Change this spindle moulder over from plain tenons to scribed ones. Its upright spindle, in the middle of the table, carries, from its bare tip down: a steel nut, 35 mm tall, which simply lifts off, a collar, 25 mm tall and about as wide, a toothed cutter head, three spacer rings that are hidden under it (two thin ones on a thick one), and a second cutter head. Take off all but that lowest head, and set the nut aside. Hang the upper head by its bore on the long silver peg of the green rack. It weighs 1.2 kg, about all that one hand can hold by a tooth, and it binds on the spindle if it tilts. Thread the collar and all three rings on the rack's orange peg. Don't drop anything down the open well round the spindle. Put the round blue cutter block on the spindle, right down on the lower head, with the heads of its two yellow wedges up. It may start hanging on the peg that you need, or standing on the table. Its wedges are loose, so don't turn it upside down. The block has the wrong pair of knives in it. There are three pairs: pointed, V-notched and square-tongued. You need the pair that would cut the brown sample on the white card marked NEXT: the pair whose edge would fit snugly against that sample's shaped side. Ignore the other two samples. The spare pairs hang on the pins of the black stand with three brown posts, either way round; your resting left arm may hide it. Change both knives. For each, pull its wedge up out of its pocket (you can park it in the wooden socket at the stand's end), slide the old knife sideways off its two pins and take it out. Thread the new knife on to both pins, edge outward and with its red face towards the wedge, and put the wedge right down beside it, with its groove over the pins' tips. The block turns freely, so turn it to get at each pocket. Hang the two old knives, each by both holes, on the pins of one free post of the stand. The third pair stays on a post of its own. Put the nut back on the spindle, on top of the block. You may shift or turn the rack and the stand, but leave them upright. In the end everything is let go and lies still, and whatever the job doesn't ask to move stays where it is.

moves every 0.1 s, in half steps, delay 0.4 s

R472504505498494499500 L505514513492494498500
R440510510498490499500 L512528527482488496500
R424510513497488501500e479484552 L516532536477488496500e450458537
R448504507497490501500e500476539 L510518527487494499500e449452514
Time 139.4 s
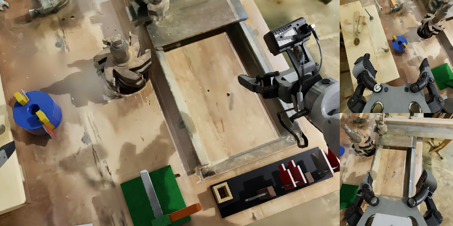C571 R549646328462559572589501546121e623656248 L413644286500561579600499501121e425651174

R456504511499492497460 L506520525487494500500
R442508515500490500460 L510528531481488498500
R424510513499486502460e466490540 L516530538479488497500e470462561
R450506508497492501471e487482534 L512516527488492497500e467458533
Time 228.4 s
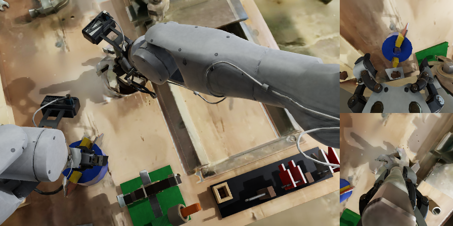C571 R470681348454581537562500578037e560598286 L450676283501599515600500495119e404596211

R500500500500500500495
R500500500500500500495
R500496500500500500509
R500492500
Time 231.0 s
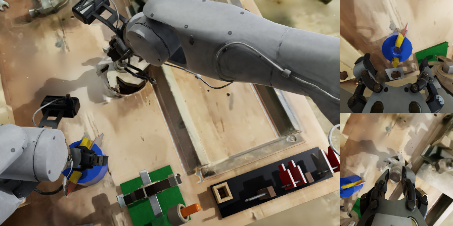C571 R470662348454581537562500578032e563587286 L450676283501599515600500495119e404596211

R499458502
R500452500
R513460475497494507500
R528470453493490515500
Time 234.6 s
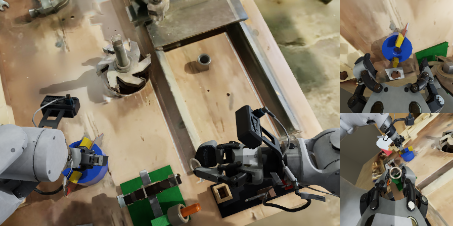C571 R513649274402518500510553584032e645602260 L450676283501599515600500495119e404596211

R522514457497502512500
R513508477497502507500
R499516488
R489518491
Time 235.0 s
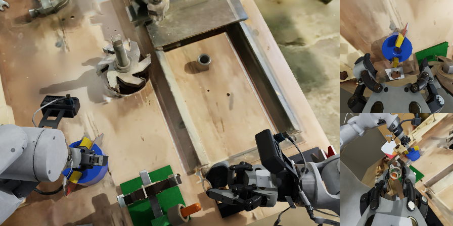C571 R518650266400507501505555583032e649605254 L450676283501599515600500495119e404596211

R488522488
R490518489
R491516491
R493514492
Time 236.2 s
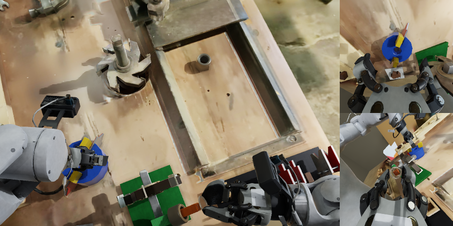C571 R516656259400502503503557582032e644608261 L450676283501599515600500495119e404596211

R496504498
R493506497500498500500
R490508498
R490508498
R489508495
R489508495
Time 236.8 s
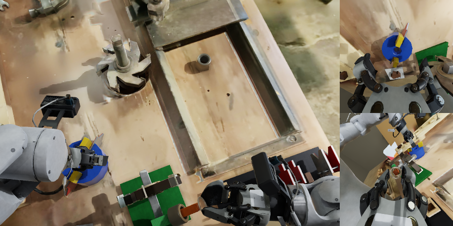C571 R516656259400502503503557582032e643608262 L450676283501599515600500495119e404596211

R489508495
R489508495
R490508493
R490508493
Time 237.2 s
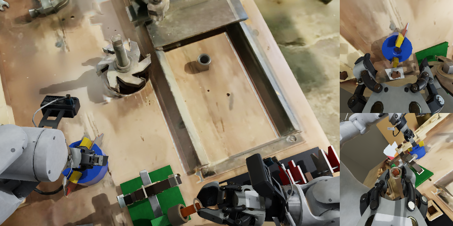C571 R514658258400502502502557582032e640609266 L450676283501599515600500495119e404596211

R489508495
R491508496
R489508495
R489508495
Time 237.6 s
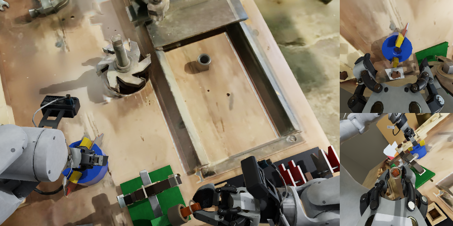C571 R512659258400502502502557582032e638611268 L450676283501599515600500495119e404596211

R490506493
R495504496
hold
hold
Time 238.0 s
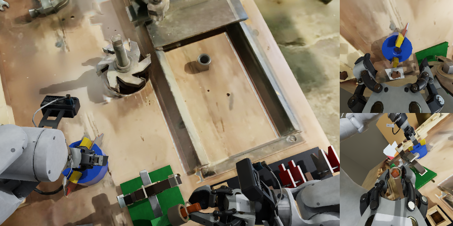C571 R510661257400502502502557582032e635612270 L450676283501599515600500495119e404596211

hold
R499502502500500500514
R499502502500500500514
R500500500500500500510
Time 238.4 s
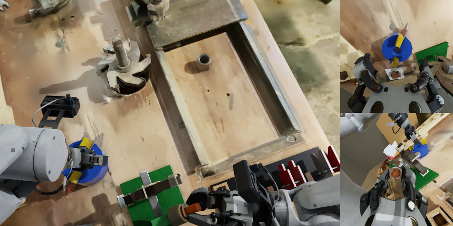C571 R509661256400502502502557582032e634613271 L450676283501599515600500495119e404596211

hold
hold
hold
hold
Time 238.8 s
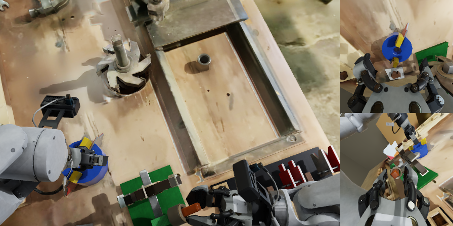C571 R509661256400502502502557582045e634613271 L450676283501599515600500495119e404596211

R535476514
R573454529
R551464563504508491500
R512484585506514481500
R492490571508508482500
R480496563508506482500
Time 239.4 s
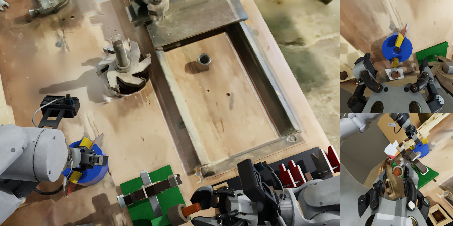C571 R513659256400502499500558582045e638610268 L450676283501599515600500495119e404596211

R470506565507506479500
R464506565508504477500
R465508563508504477500
R464506565508506477500
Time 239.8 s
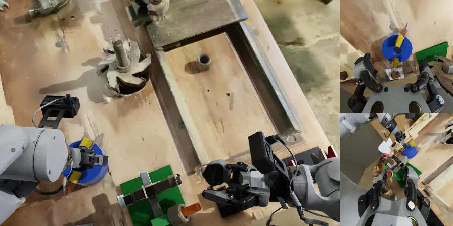C571 R516657270401514506513555583045e645605260 L450676283501599515600500495119e404596211

R464508565509506476500
R462506564509504476500
R462508564506504477500
R462508564506504477500
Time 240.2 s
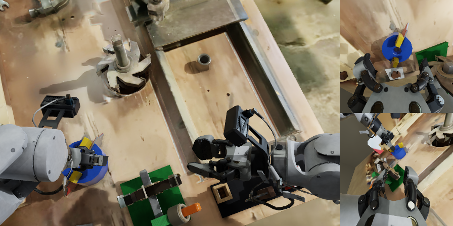C571 R511659282405528511524550583045e640601267 L450676283501599515600500495119e404596211

R462508564508506477500
R461506566508506477500
R462508564507504475500
R461506566507504475500
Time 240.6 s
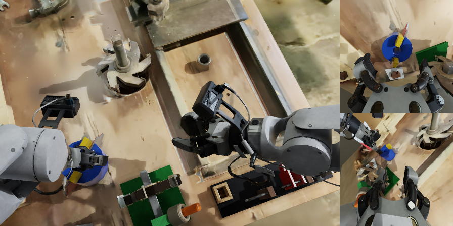C571 R504662296413546517538540583045e628596277 L450676283501599515600500495119e404596211

R461506566508506477500e430486527
R461508566508506477500e427490524
R462510564506506477500
R461510566506506477500
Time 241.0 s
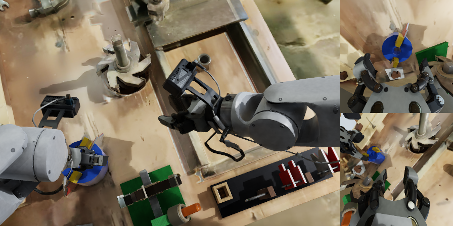C571 R498664308422558522547531583045e618592283 L450676283501599515600500495119e404596211

R461508566506506477500
R459510565506506477500
R458512562506506478500
R460514559505506480500
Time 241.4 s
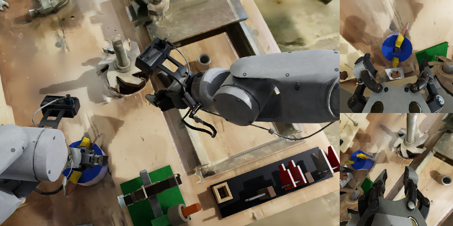C571 R491667323436571529556517581045e601589288 L450676283501599515600500495119e404596211

R457524551504504486500
R452530542503500493500
R465532528
R472528522
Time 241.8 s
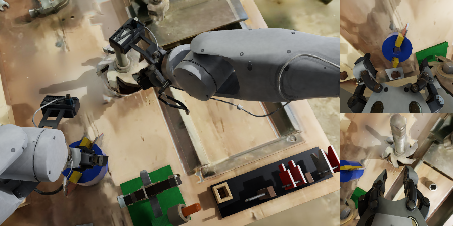C571 R484669336449579535561505579045e584588290 L450676283501599515600500495119e404596211

R476524520
R477522516
R481518513
R484514510
